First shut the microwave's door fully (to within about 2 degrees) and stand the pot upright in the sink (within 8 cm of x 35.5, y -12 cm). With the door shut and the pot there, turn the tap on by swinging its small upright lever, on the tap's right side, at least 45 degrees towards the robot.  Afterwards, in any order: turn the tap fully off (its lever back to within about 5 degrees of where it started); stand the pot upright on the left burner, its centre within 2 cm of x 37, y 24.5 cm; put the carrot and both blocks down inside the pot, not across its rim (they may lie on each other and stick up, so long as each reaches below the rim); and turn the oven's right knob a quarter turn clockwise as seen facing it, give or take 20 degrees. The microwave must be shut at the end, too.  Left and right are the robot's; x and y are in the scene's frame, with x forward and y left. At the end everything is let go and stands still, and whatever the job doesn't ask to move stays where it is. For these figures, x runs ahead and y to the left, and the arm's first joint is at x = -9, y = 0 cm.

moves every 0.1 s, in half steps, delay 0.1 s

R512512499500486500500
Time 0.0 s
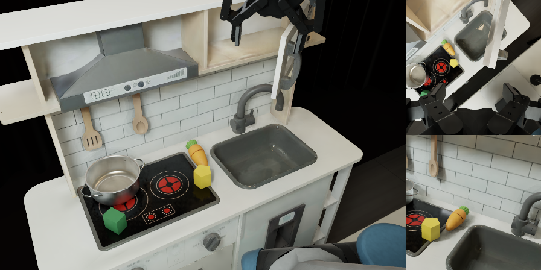C539 R526565384501598520597504477085

R526524498500472498500
R548548495500446498500
R567568492500426498500
R577582491500412498500
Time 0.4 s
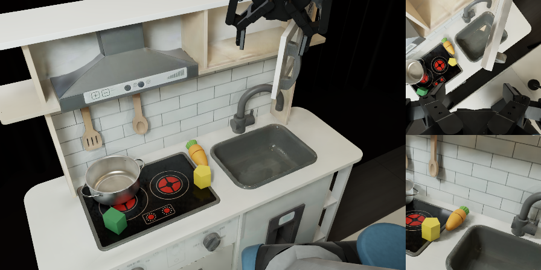C539 R529567384499598520599503488085

R583590489500406496500
R561586494500420498500
R538580498498436498500
R499562510498458500500
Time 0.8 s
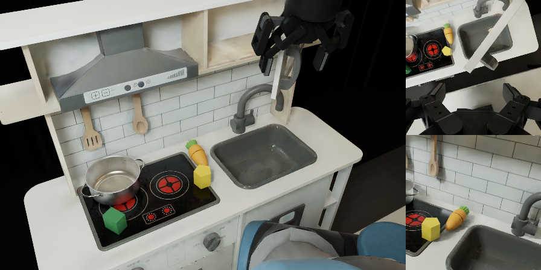C539 R538577383493598519596502528085

R467544520500474500500
R436530530504484502500
R415520537510490505500
R395516549516490507500
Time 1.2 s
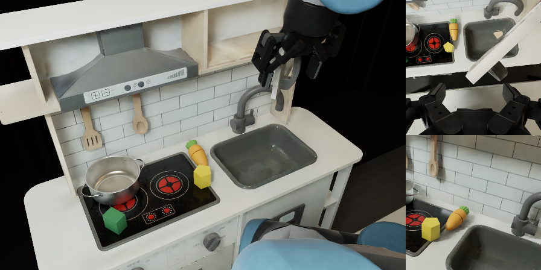C539 R534582386491598519592501538085

R380512558521490509500
R371512572525490512500
R366512581527490512500
R372512590527490512500
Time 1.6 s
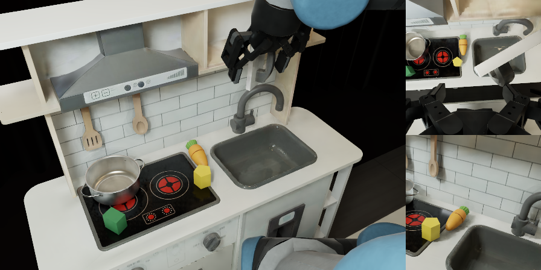C539 R520582395486595528591501542085

R380512594525490512500
R404512582521492509500
R425512567516492507500
R449510547510494505500
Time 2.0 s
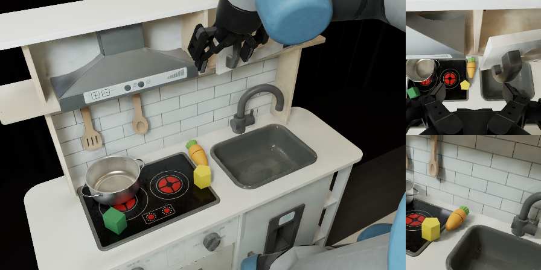C539 R507583405481591538589500545085

R466508534506496502500
R479506521
R487504511
R492504505
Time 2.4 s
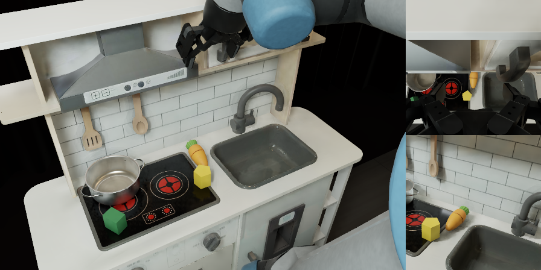C539 R503583409479589540588500547085

R496502502
hold
hold
hold
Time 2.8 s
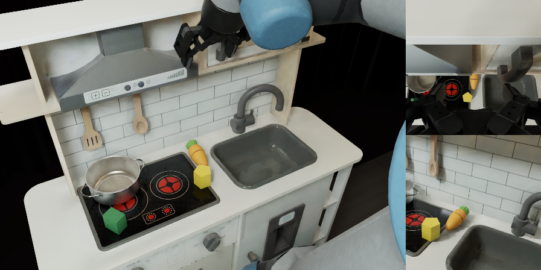C539 R503584410479589540588500547085

hold
R509508479
R519514459500498500500
R504538442503480492500
R488562431503464484500
R457596425504438470491
R429620421505418460491
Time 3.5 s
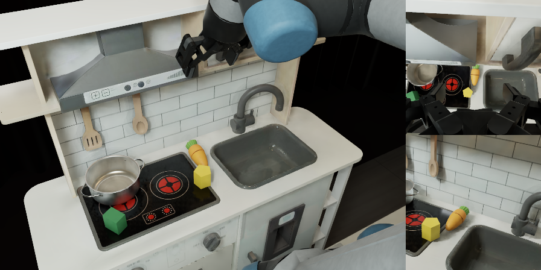C539 R503587404479590539585497553085

R409640420507404452472
R397650419507396450472
R389656419509390449461
R387660418509388449464
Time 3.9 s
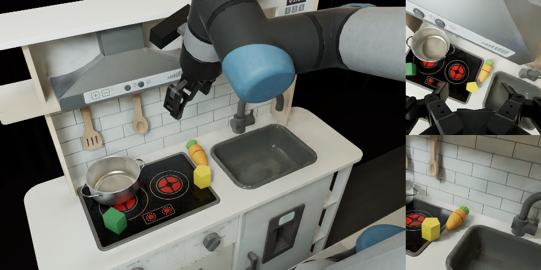C539 R493602395482592534558482579071

R381660424507386448460
R376660428505386448469
R368658439502386446478
R361654451496388446486
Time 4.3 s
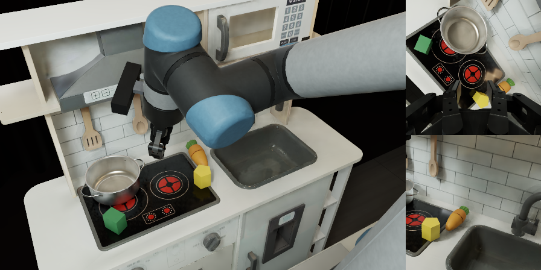C539 R478620387487594530511471595036

R372632468493404451495
R385610480491420459500
R421576489494446472500
R450548495495466482500
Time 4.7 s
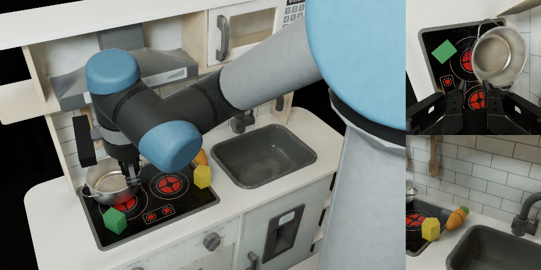C539 R461638382496597524462477590026

R474526496497482490500
R488514499498490494500
R494506500
R498504500
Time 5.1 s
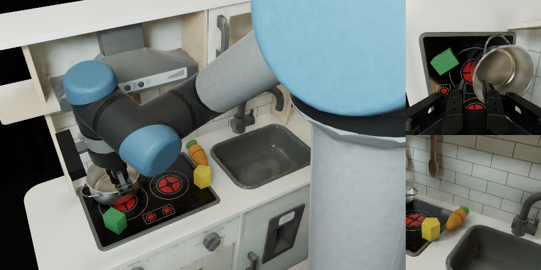C539 R458641382498597522455479587026

hold
hold
hold
hold
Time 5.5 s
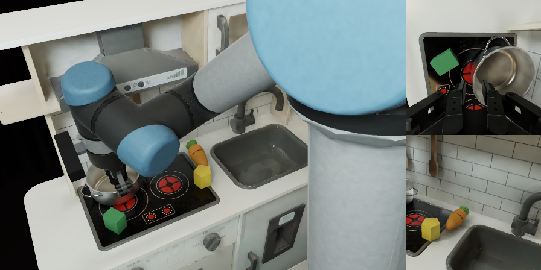C539 R457641382499598522454480586026

hold
R502518506
R503536512
R503552516
R505564516
R503552512500502500474
R503538508500502500474
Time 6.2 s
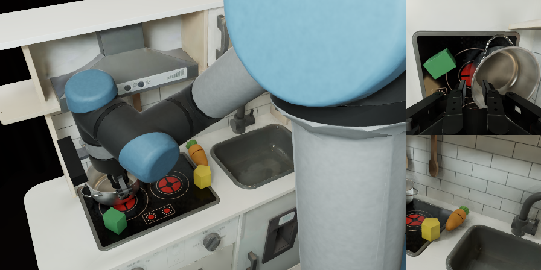C539 R457647384499597522454480586026

R504518504500502500474
R504506500
R528484494498502500484
R551468487498502500494
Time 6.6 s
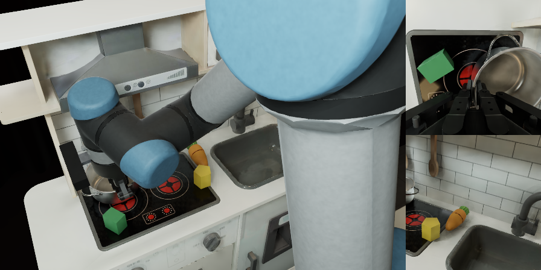C539 R457649384499597522454479586006

R597442490500512500494
R634422497500522500494
R668414511500536500494
R689412524500546500494
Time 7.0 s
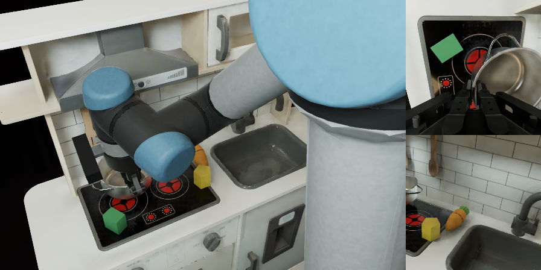C539 R467643384500598522457480588006

R702426539500554500494
R709442550500560500494
R713468558500564500494
R716490566500566500494
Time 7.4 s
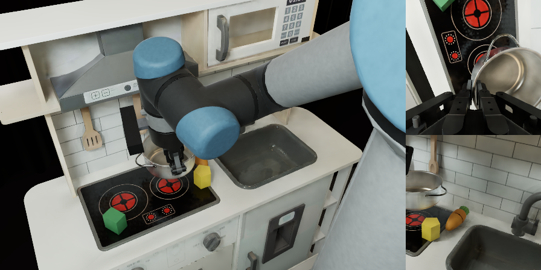C539 R493633389505598522480480596006

R710520574500568500494
R705544582500570500494
R688570594500572500494
R675588606500572500494
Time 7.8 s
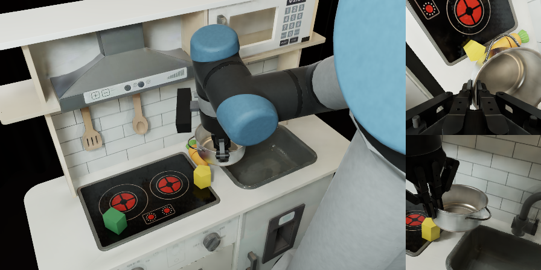C539 R518635399511598519507480598006

R647606606500568500494
R623618604500562500494
R589630578500546500494
R558636556502532500494
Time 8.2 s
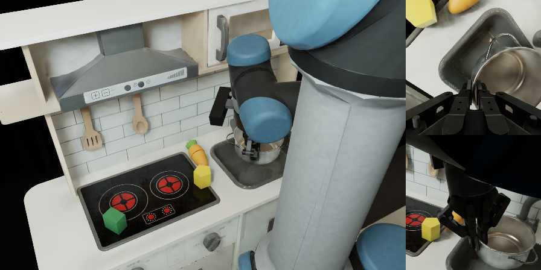C539 R533646410515598516531480593006

R536616534502518500494
R519596517502510500494
R512566507
R506540500
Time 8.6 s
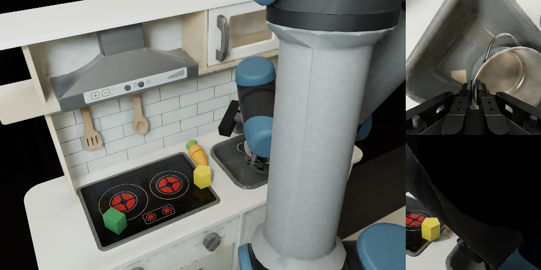C539 R538660416517597515540479589006

R504522498
R504512498
R504506498
R504504498
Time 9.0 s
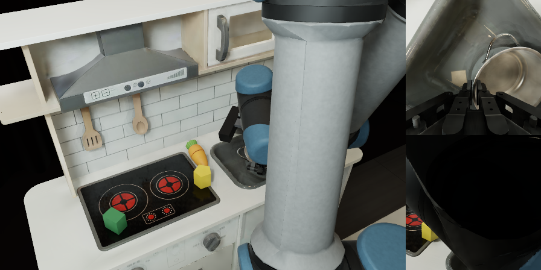C539 R538664416517597515540479589006

R502502498
hold
hold
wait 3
R500500500500500500518
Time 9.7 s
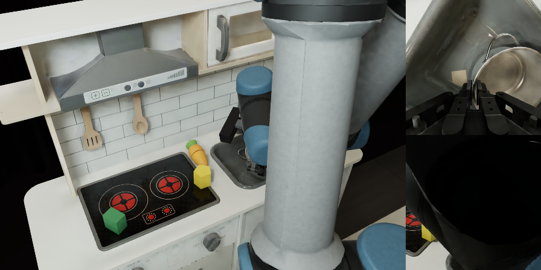C539 R539664416517597515541479589006

R500500500500500500518
R496476498500500500518
R492450493500500502518
R484434507509506509512
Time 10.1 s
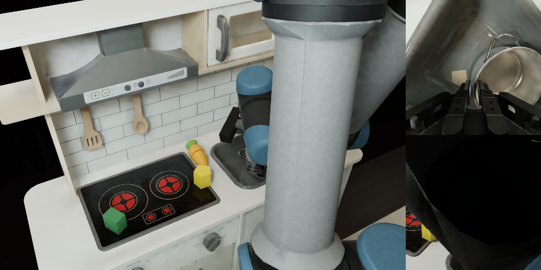C539 R539663416517597515541480589024

R476422523517512515500
R468428556536524530500
R462436588551534541500
R461448612565542554508
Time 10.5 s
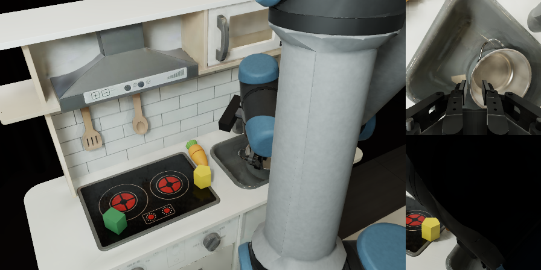C539 R536655419510597523548475584024

R460454626574546563508
R462458628575546573523
R464458626577544579523
R467454612572536587534
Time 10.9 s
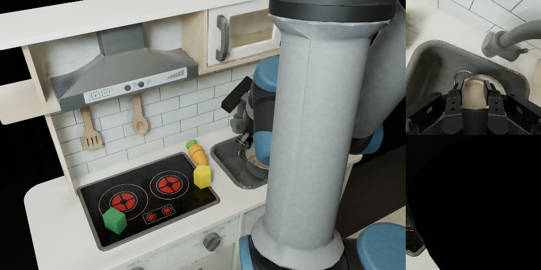C539 R531650435492586551571469563032

R469450600566528591531
R476438567550514587539
R481428539535504584533
R483440521522496566528
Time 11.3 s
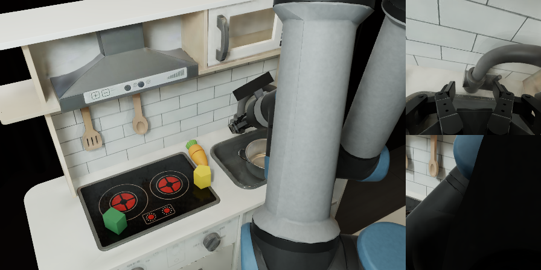C539 R528645445474565571585481548060

R483456515511494549522
R487474511504494530512
R491486507501496516505
R496494506501498508500
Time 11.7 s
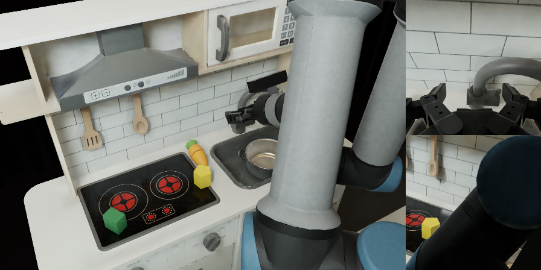C539 R526639447459553574587498549084

R498496504
R500498504
hold
hold
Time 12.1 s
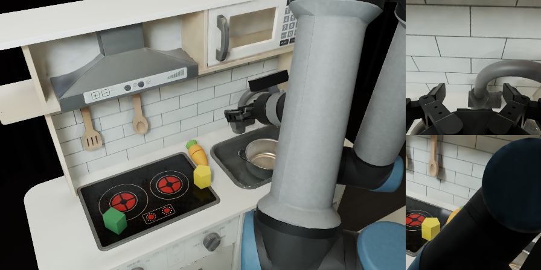C539 R525638448458552574587500550085

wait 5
R491512513
R480522529
R475528538
R471532544
R480528525
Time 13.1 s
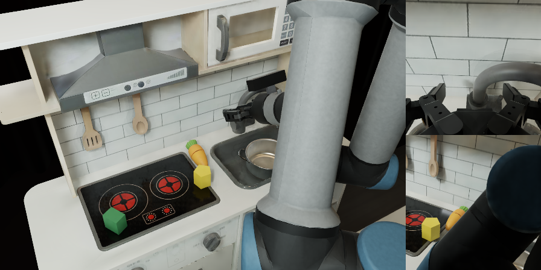C539 R524640451458551575587500549085

R492524505
R503520484
R510516471
R514520465
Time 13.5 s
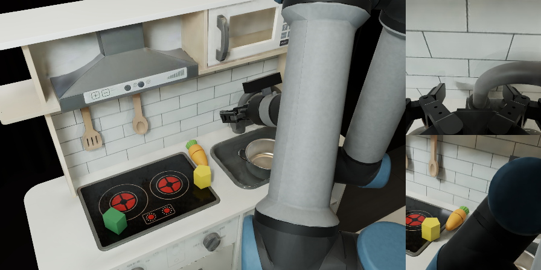C539 R523643453458551575587500550085

R514524463
R514530465
R512534469
R514518465
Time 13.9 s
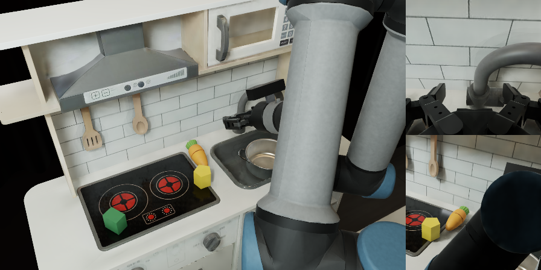C539 R525645449458551575587499550085

R519500461
R519510457
R521526455
R519544459
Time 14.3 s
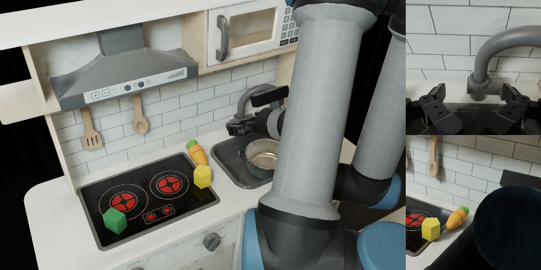C539 R527647445458551575587500550085

R516558463
R505554484
R494544504
R491530509
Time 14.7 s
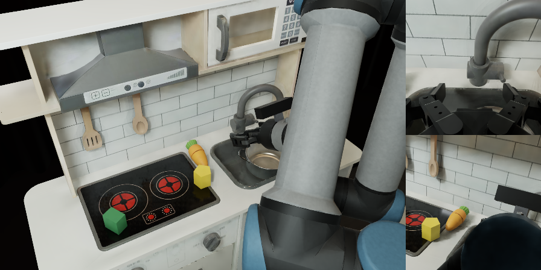C539 R529653441458551575587500550085

R491518511
R492510505
R494506502
R496502500
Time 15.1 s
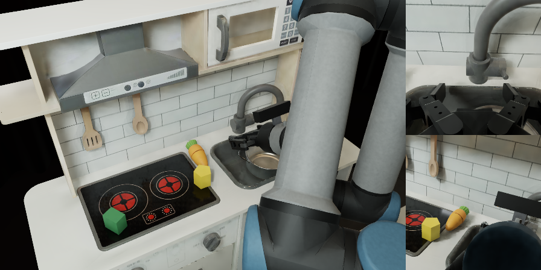C539 R528655443458551575587500549085

R496502500
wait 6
R498488502
R496476506
R493464512
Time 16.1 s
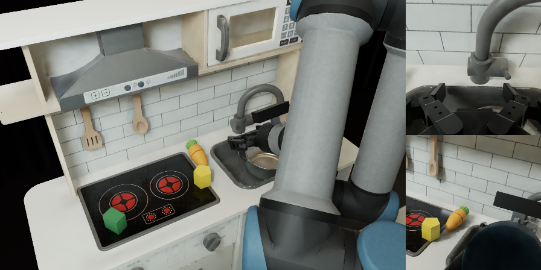C539 R528656443457551574587500550085

R491456517
R486458525
R484460531
R484468531
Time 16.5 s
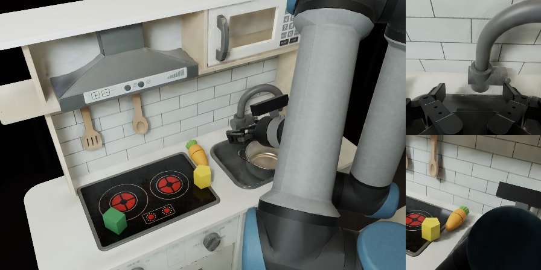C539 R527652445457552574587500550085

R486476529
R491482521
R495488514
R497492508
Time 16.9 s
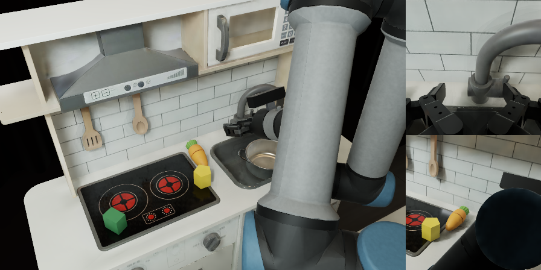C539 R525649448458552574587500550085

R498492506
R498490504
R498490504
R498490504
R498490504
R503478484
R510468467
R484466445506496498500
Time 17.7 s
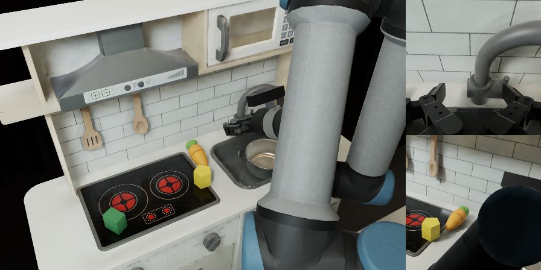C539 R525649448458552574587501549085

R457468429508496497500
R410474406505490490500
R371476385501486484500
R349478364491478477486
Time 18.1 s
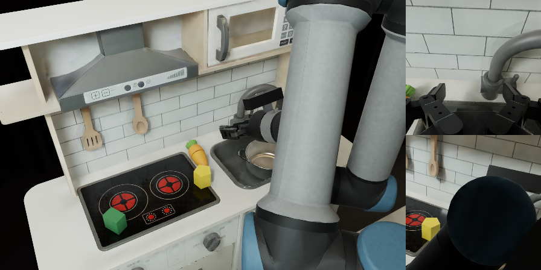C539 R518645439457552574586497552085

R338478347484472473486
R337478331474468468476
R341480321468464466476
R346484314462462463476
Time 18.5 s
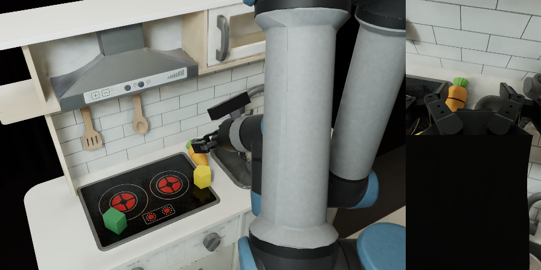C539 R501643423455560566580493560073

R348486308460460461481
R352488304459458459483
R354488304459456459486
R356486304459456459492
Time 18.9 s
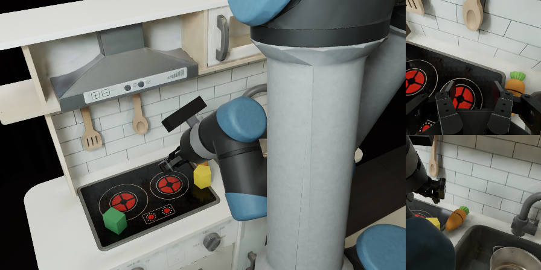C539 R482642401457577547567493574053

R358486304459456459495
R377486330464462464500
R395486353468468468500
R429488397479478479500
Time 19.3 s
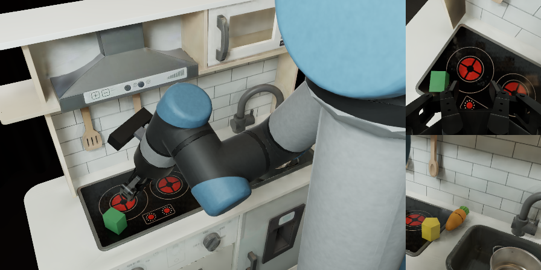C539 R463641376465591523551498586047

R456490435487486487500
R476492466492492493500
R487492485
R494494494
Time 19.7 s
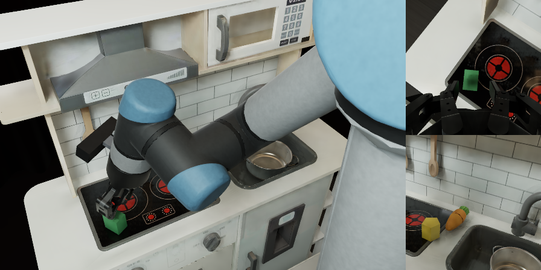C539 R458641369469594516546500589047

R496494498
R498494500
R498496502
hold
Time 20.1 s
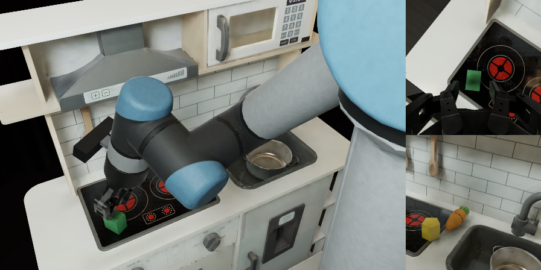C539 R458640368470594515545500589047

hold
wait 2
R498524502502512500500
R494546502502524500500
R488566505500524500500
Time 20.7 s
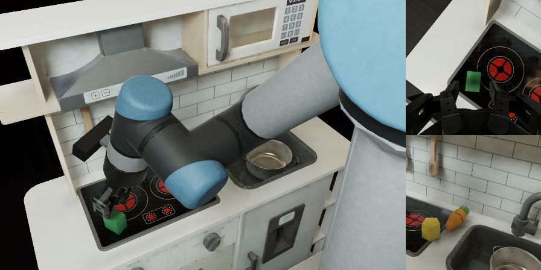C539 R457641369469594516547500588047

R486580507500518498500
R488564505498512498460
R494548502498506498460
R498526498500502498460
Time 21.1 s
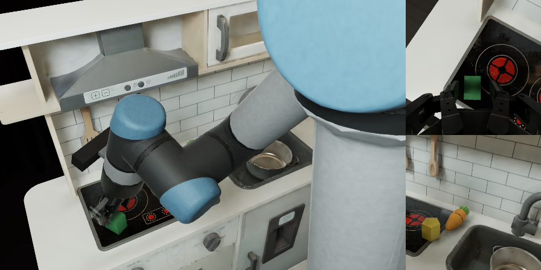C539 R455648370471594518554500584047

R500512498
R508484501500502500463
R516460505500504498475
R554442528500516498475
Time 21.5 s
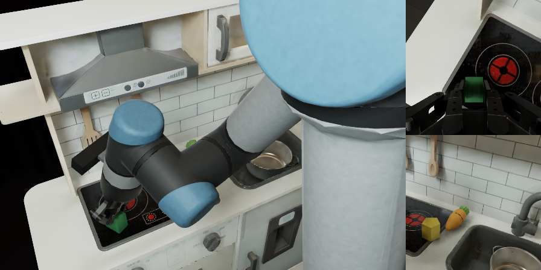C539 R455649370471594519554500584025

R591432552502526498475
R631434579502540498490
R664440597504548498490
R685450608504556498490
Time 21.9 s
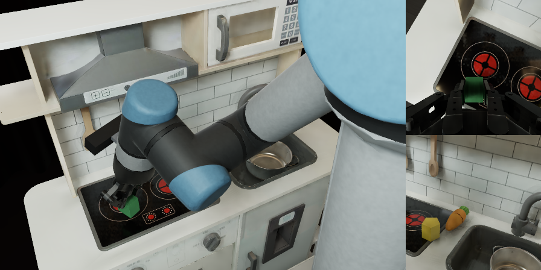C539 R464641376473594522562499579025

R697458613504560498490
R703472617504562498490
R705486620504564498490
R705506622502564498490
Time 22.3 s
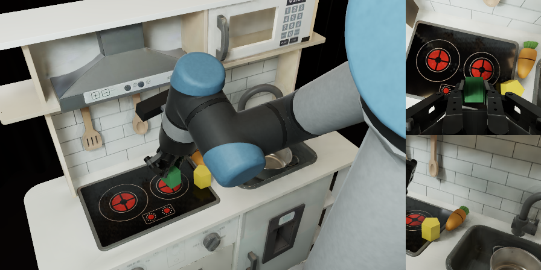C539 R486635390479593530579497562025

R702524623502566498490
R698542627500566500490
R694556629498566500490
R690570631496566502490
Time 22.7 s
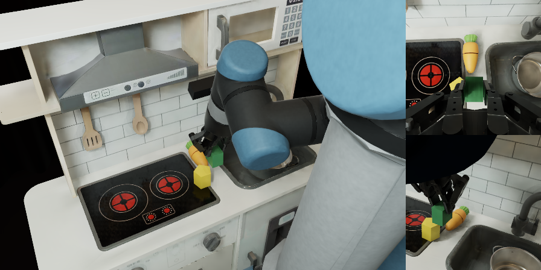C539 R510636406489593536592496538025

R686578632494566504490
R668576625494562504490
R653572616494556506490
R616574594494542504490
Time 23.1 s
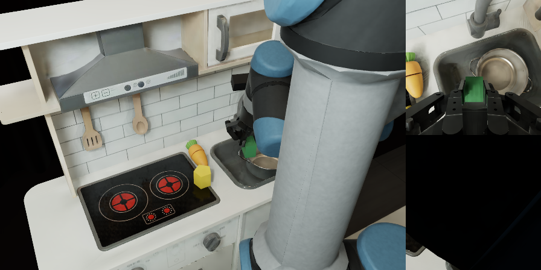C539 R531644422497593536599498513025

R585578576496530504490
R554586558498518502490
R531594546498510502490
R518586535498506500490
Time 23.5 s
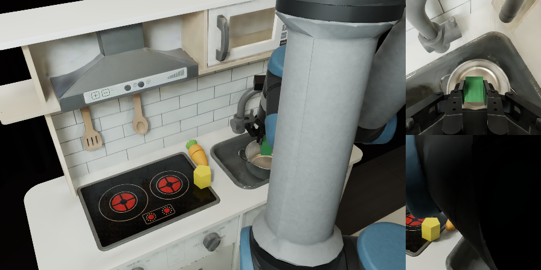C539 R542653432501594535600500498025

R510578527
R507556516
R503538510
R502522504
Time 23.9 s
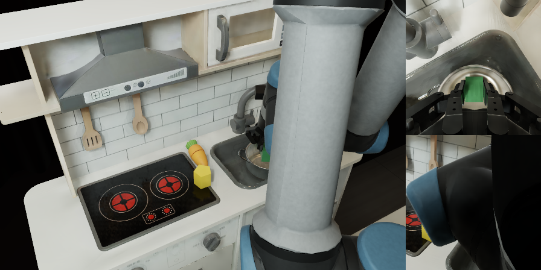C539 R544662435501594534600500497025

R502514502
R502508500
R502506498
R500504498
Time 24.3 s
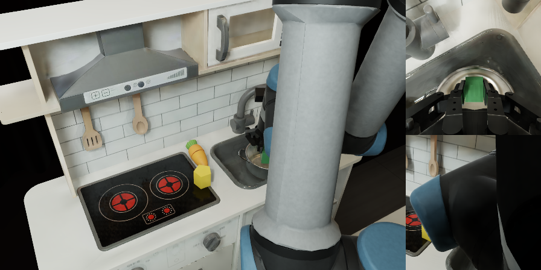C539 R544664436502594534600500496025

hold
hold
hold
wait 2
R500500500500500500514
